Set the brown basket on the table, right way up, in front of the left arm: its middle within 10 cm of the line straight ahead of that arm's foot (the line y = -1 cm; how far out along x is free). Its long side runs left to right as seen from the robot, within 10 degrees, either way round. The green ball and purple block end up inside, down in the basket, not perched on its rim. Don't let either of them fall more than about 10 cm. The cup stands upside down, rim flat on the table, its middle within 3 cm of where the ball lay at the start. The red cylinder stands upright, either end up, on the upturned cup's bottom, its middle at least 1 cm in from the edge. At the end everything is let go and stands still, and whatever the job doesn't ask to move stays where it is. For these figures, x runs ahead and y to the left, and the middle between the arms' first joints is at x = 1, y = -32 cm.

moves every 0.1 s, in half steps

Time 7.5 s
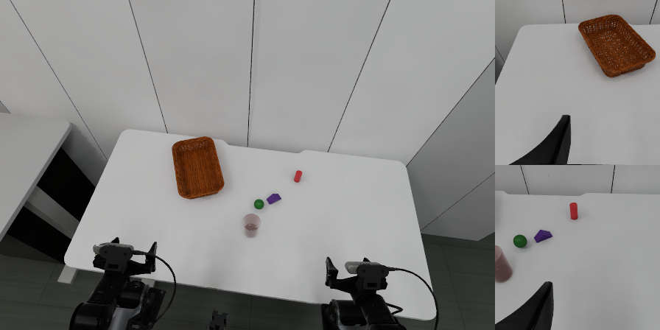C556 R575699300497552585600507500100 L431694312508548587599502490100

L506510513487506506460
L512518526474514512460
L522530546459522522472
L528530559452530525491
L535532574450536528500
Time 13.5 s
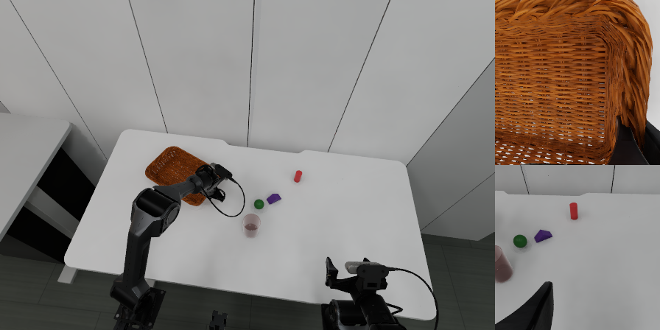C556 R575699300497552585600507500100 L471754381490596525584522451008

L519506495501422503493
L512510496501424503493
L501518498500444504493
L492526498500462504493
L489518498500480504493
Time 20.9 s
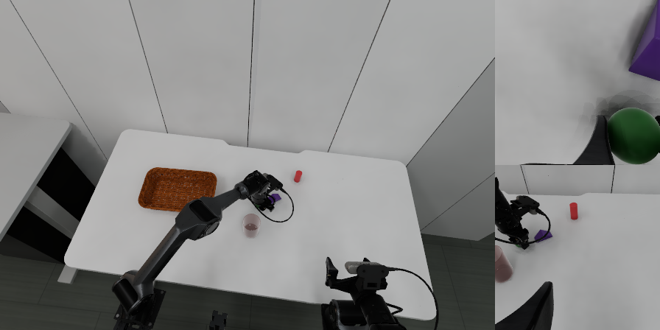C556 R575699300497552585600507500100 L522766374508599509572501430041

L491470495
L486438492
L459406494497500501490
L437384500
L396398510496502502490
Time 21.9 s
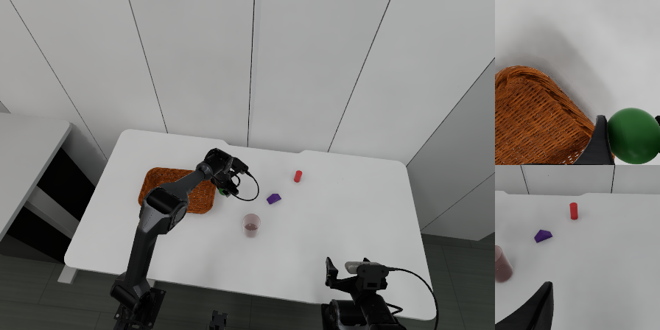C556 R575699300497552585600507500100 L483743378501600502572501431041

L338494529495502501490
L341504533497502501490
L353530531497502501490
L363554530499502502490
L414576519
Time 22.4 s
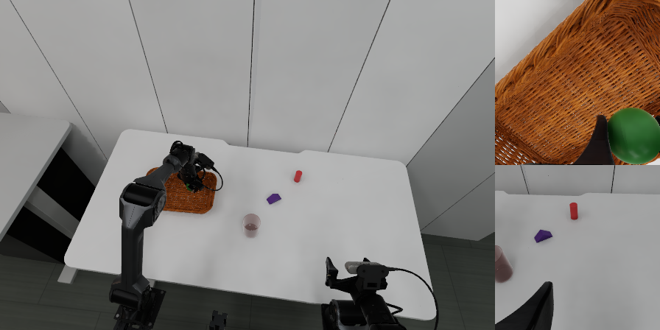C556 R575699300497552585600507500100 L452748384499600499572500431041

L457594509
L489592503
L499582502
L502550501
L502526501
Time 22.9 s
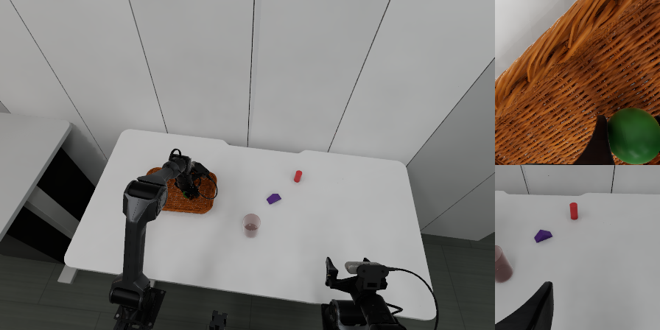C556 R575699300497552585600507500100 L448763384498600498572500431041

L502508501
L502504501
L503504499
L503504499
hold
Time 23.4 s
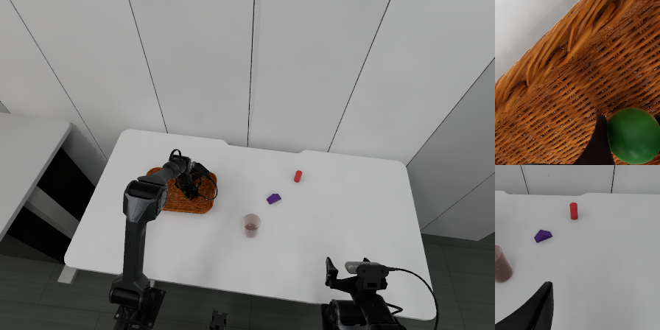C556 R575699300497552585600507500100 L449763384499600499572500430041

hold
hold
hold
hold
L500500500499500502530
L500500500499500502530
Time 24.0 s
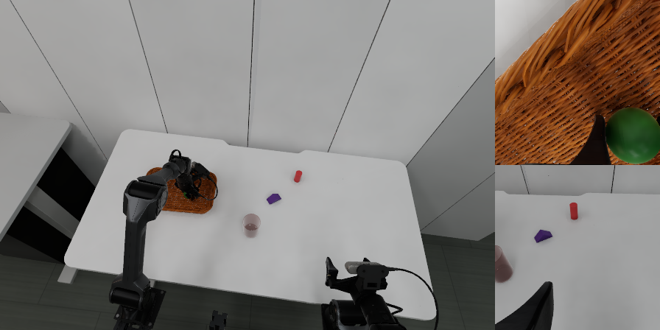C556 R575699300497552585600507500100 L449764384499600499572500430053

L497500501499500502525
L497500501499500502507
hold
hold
hold
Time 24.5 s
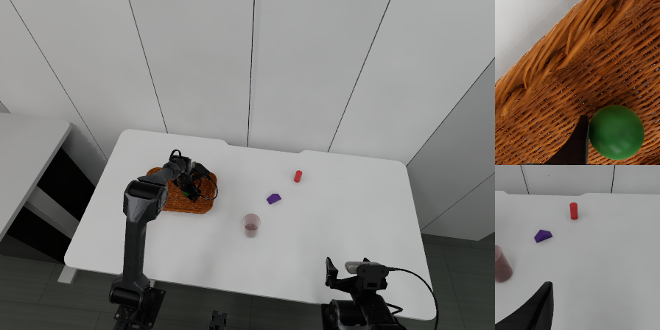C556 R575699300497552585600507500100 L449764384499600499572500430069

L500468500
L500440500
L524404498508500495500
L549376499517502491500
L592382494522510487500
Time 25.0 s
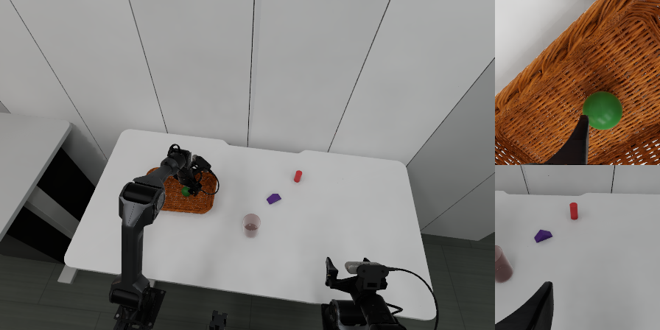C556 R575699300497552585600507500100 L451752385500600502571502430069

L620400486520516486500
L642428478514520485500
L651442478512522484500
L656452481513520482500
L658460485511520481500
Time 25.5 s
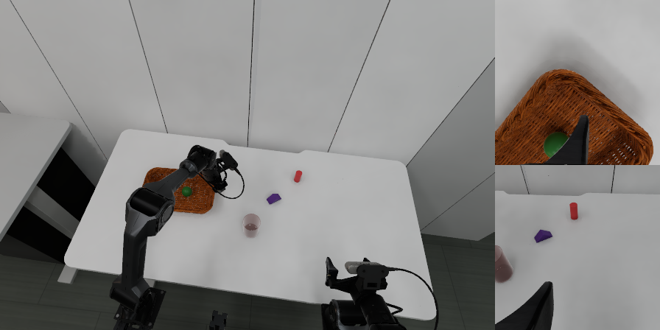C556 R575699300497552585600507500100 L479738383510599513560505420069

L658472485509520482500
L659488483506518483500
L657508482503516483500
L657522482502514485500
L643544488499510486500
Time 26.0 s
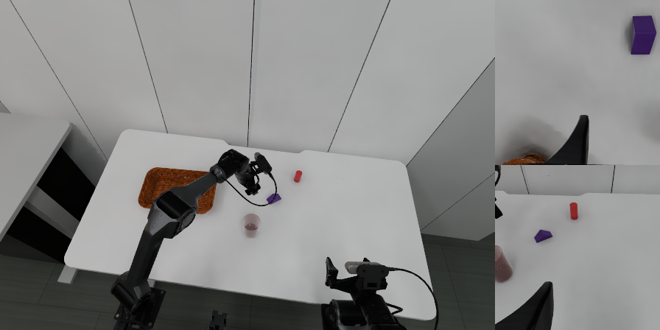C556 R575699300497552585600507500100 L515737381524596517547504412069

L627564490496508488500
L585570495495502492500
L552568499493498496500
L523540500495496497500
L512514503
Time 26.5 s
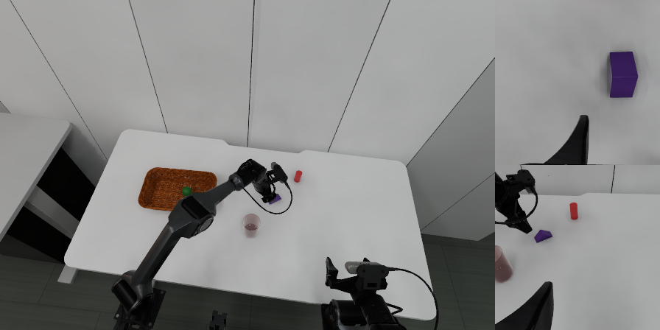C556 R575699300497552585600507500100 L528751380526595514545501411069

L509496501
L508490502
L506492501
L505496499
L504496500
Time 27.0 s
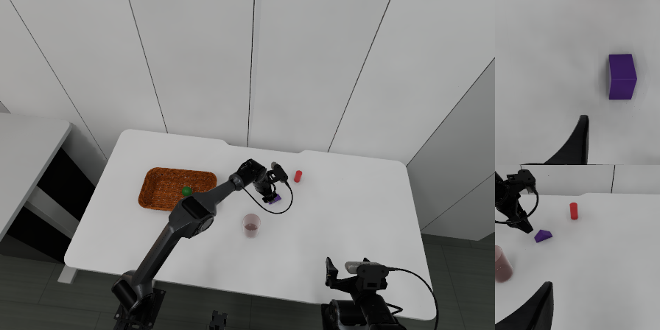C556 R575699300497552585600507500100 L529751380527595514546500411069

L502496501
L502496501
hold
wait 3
L515514502508500486491
L530532504515500474491
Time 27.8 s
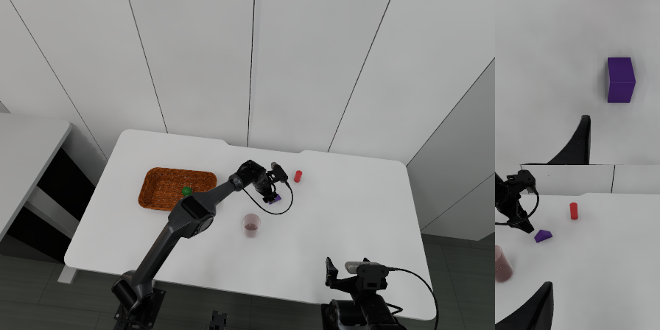C556 R575699300497552585600507500100 L530752380531594515547499412064

L542554511516502473494
L548568517513502478500
L544568517507504488500
L535570512503504495500
L523546504
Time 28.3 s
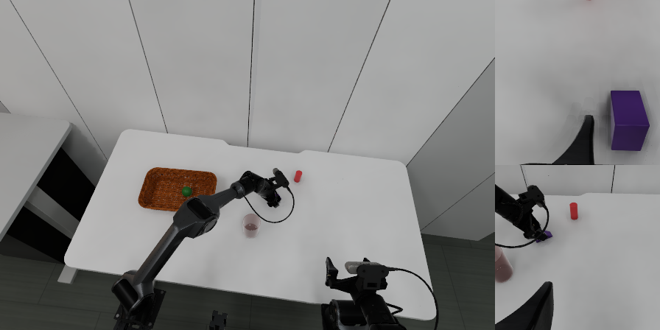C556 R575699300497552585600507500100 L537763383542588521547499412061

L513522501
L507506500
L504502500
L505504499
L504504498
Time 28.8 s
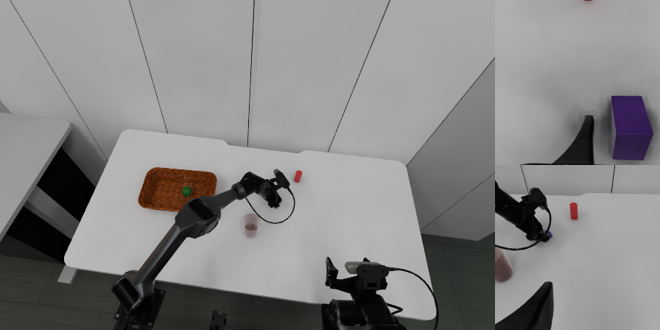C556 R575699300497552585600507500100 L539766383543588521547499412061

L504504498
L501504498
hold
hold
hold
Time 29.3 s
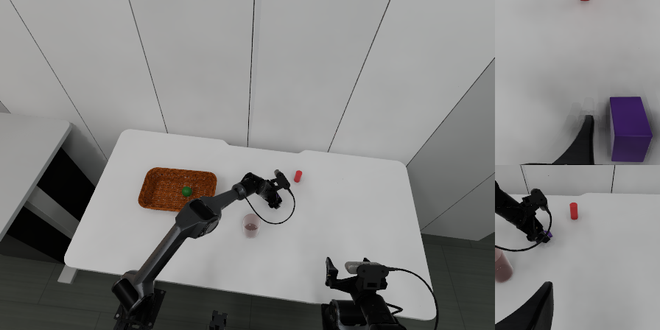C556 R575699300497552585600507500100 L539766383543588521546499411061

hold
hold
L500500500500500500460
L500500500500500500460
L500500500500500500460
L500500500500500500472
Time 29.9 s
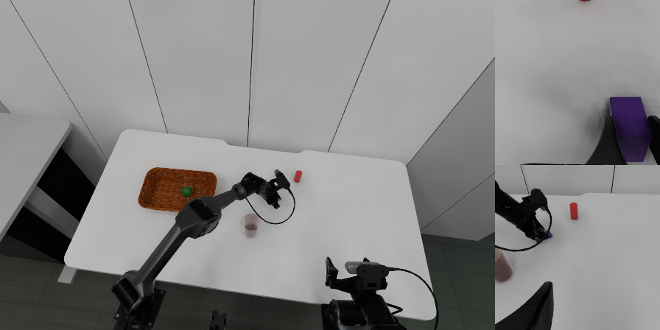C556 R575699300497552585600507500100 L539766383543588521546499411029

L500500500500500500472
L500500500500500500472
R478508513506486501500 L496466500500496500490
R454516526511470504500 L491432499
R418530547509450508500 L445408502499484502490
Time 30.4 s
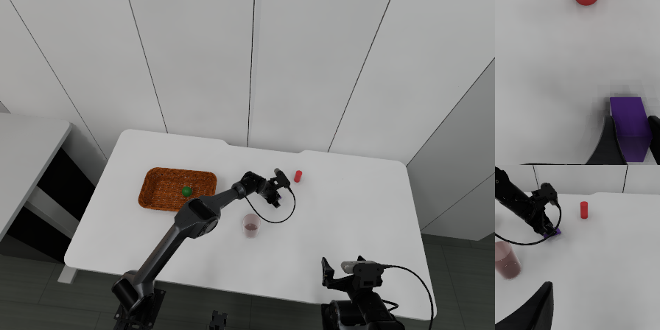C556 R571702302488551585599508509100 L538762383542588522547499412029

R391536561503436511500 L402396504498476503490
R375546569487436511500 L360414507495466504490
R368552572478440510500 L337434519496462507490
R370556573476454504500 L329452521496458507490
R371562575479464499500 L329462517496458507490
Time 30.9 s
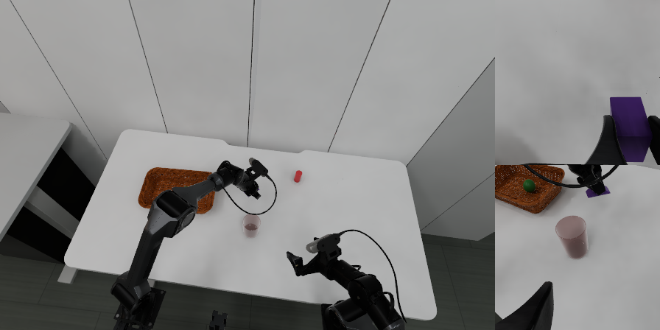C556 R546714314452561563586518548100 L511747383533591526565498424029

R376568575490474494500 L329470514497456505490
R380568580500482488500 L327474513498456503490
R389570585512490484500 L327482513498454503490
R397576585522496478500 L325486512498454503490
R427568575524502479500 L326492510500452504490
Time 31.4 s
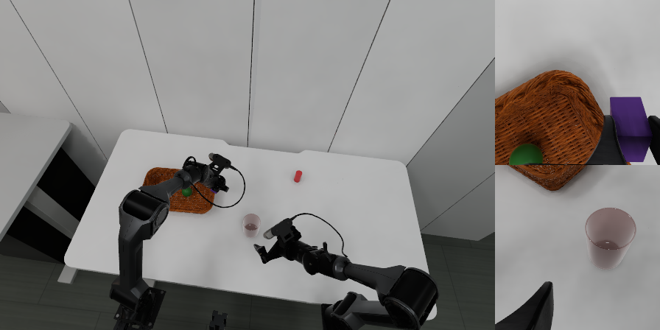C556 R523733328453570555581509558100 L477743385522592532585498448029

R452552565523506486500 L326498510500450504490
R474524543516504493500 L327504508500448504490
R486506524510502499500 L328510507498448503490
R493496512 L329522505498448503490
R493494508 L332532504498448503490
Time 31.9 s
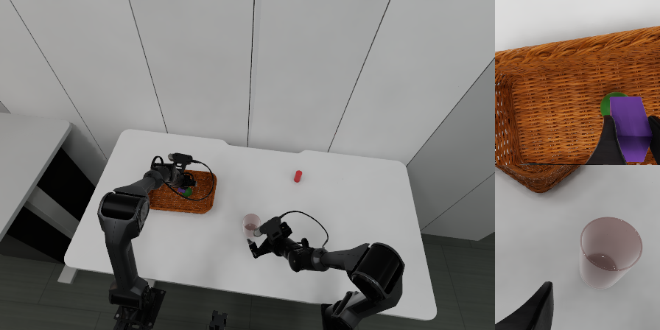C556 R520739334458568560582500557100 L443745388507593536598500481029

R494494506 L359560502493454503490
R492494505 L384586498489460503490
R494496506 L430594493490474501490
R495496504 L464584495493486500490
L485550498
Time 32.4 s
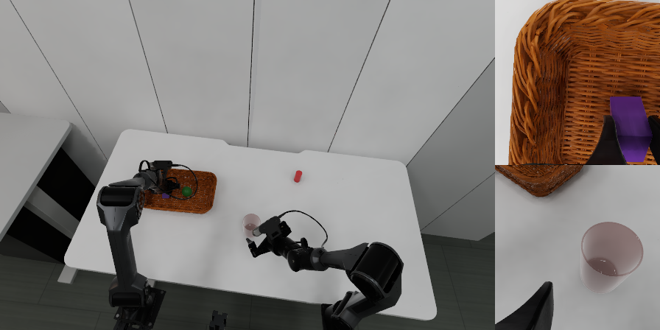C556 R519738335458567561582500557100 L426760388499595532600501501029

L491526495
L493508496
L493504496
L494504494
L494504494
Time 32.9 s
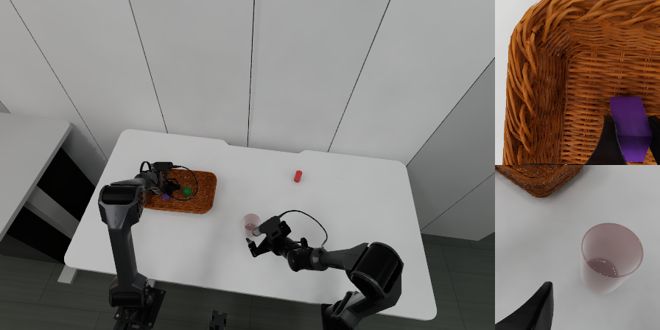C556 R519738335458567561582500557100 L426762388499595532600501502029

L494504494
L494504494
L495504497
hold
hold
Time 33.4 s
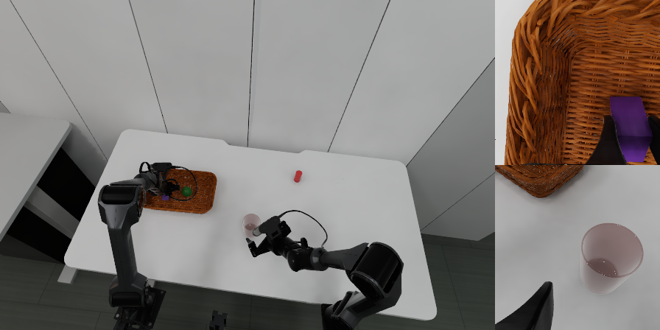C556 R519738335458567561582500557100 L425762388499595531600501503029

hold
hold
L500500500502500501532
L500500500502500501532
L500498500500500500526
L503498499500502500507
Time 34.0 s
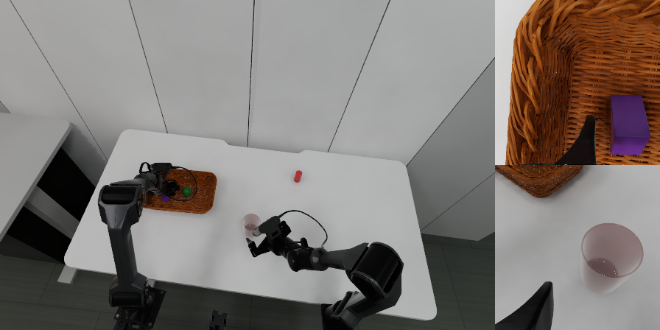C556 R519738335458567561582500557100 L425762388498595532600501503059

hold
hold
hold
R490520517 L502472489
R478542536 L502446480
R464560556 L516416473503504499500
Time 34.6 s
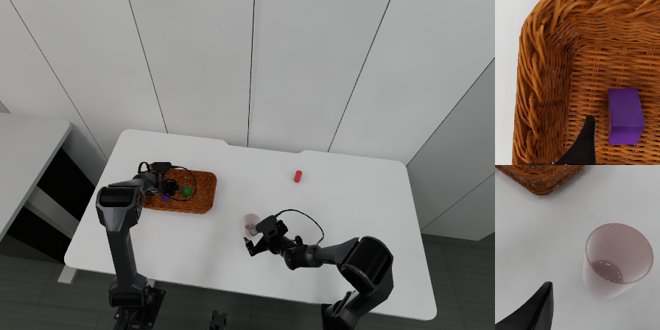C556 R517741336458567561582499558100 L425760387498595532600501502059

R460566567 L528398468505506499500
R464558560 L536410470507508497500
R472546551 L538428476504510498500
R486526531 L526460483501508498500
R497512517 L516482489
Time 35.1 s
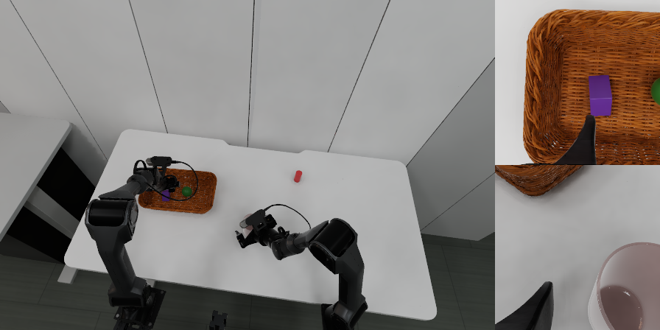C556 R509753347457567561581499558100 L430743383500593536600501498059

R505504508 L510494492
R506502506 L506496494
R506500506 L508496495
R505500503 L507496497
R505502503 L505496496
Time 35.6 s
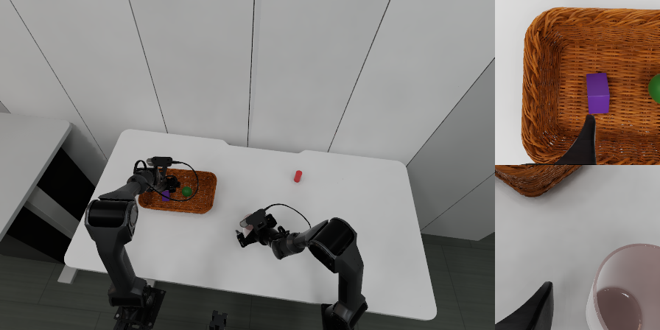C556 R509753348458567561582500557100 L430743382501593536600500497059

R503500502 L504498498
hold
hold
hold
hold
R501502498498500499460 L500500500500498500540
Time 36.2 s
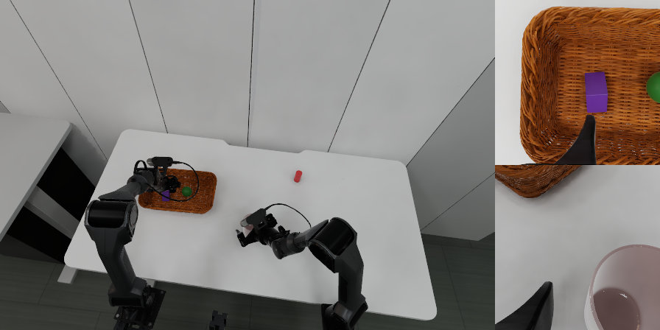C556 R510753348458567561582500557093 L431742382501593536600500497065

R501502498498500499460 L500500500500498500540
R501502498498500499460 L500500500500500500527
R498500499498500499460 L497500501500500500508
R498500499498500499460
R500502500498500499460
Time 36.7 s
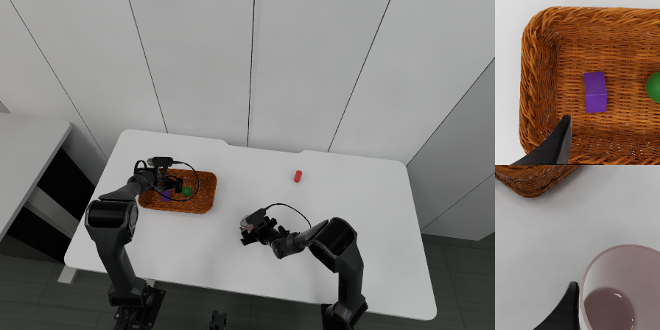C556 R510753348458567561582500557065 L431742382501593536600500497098

R501502498498500499460
R501476498498504503490
R500452500498508508490
R503434507496522526490
R500428512496534542490
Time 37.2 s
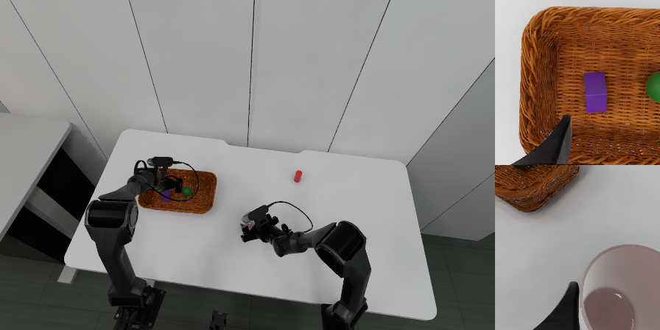C556 R510746349458566563586507551065 L431742382501593536600500497098

R499430518495542555490
R500430523495544560490
R502426532497546563490
R503424534499544564490
R503424537499542564490 L526478499502492489500
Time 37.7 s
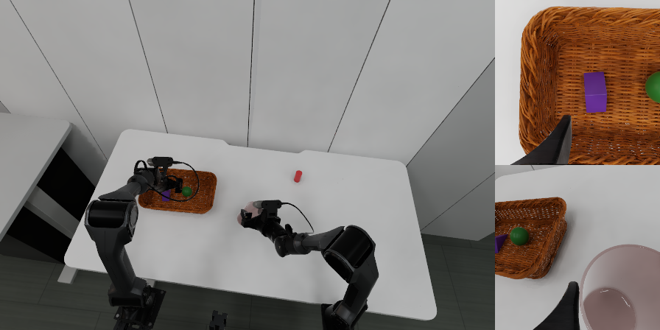C556 R511735354457553573588543521065 L431742382501594535600500497098

R503422542499542567490 L551454496504482477500
R503420546501540568490 L583422494506474462500
R503418549503538569490 L605400493508468451500
R503416549505536570490 L615388492505466445500
R505416550503536572490 L617382491503468441500
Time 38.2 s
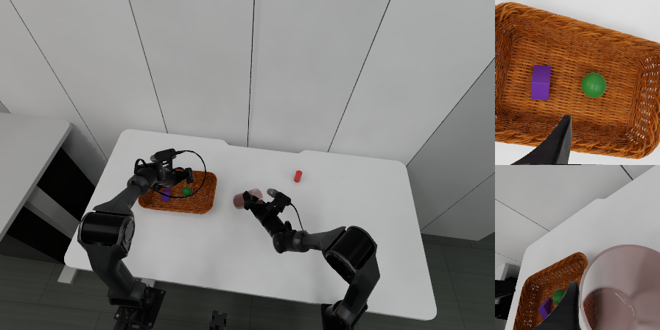C556 R511722363459537584563578497065 L448725380520589541595473514098

R507418551505534573490 L616382490499472439500
R510420550505532573490 L617382488496474437500
R511424548505528573490 L619382488490478436500
R511428548505526573490 L622382487486482433500
R511432544506524571490 L624390488480486432500
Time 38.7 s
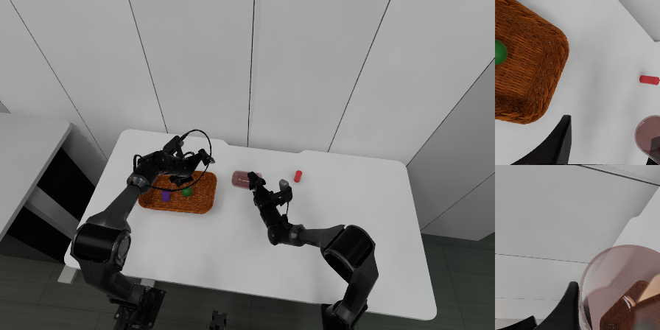C556 R511708373465518592517598488065 L472702379549576542571437531098

R510434541507522570490 L625396491473488432500
R511444532508518556490 L619424496462492435500
R508454526507514546490 L610454503453494439500
R507470516507510527490 L603508515461496460500
R505480508506506513490 L599544525474496477500
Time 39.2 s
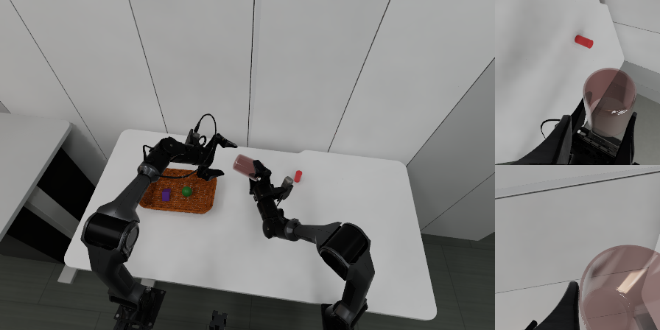C556 R513701378471506596484598489065 L495690379574561530541424551098

R504486505506504506490 L586556528486498492500
R503488502505502503490 L568552531495496497500
R503488502505502503490 L540530526
R502490501506502501490 L519514519
R502490501 L506504513
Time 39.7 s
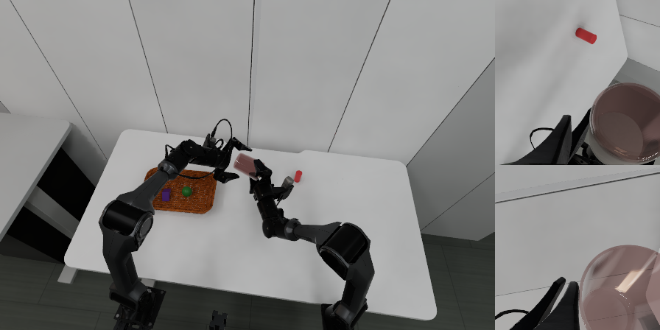C556 R513700379472505596482598490065 L505698382575561527540426554098

R501492503 L503500511
R499496502 L504502509
L504502509
L502502508
L502502504
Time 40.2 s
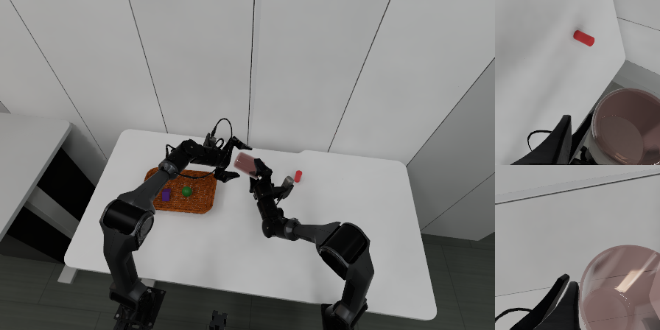C556 R513699379473503596482598491065 L505698383575560529539426554098

hold
hold
hold
L500500500500500500460
L500500500500500500460
